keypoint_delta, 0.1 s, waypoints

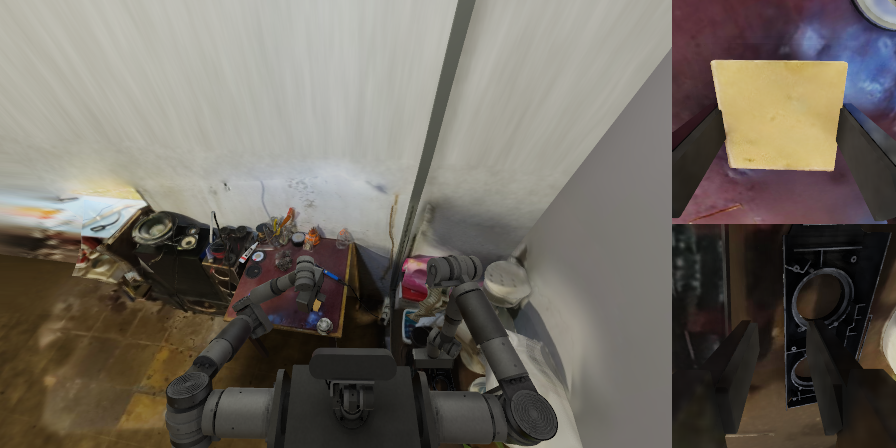R 379 1339 316, 17 97 -16, 98 -18 -5, 21. L -117 1082 510, 1 100 0, -34 0 -94, 49. Camera 1470, -2 76 65, 100 2 0

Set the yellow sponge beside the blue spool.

R499499500499502501508499501 L331500500513500507483500493
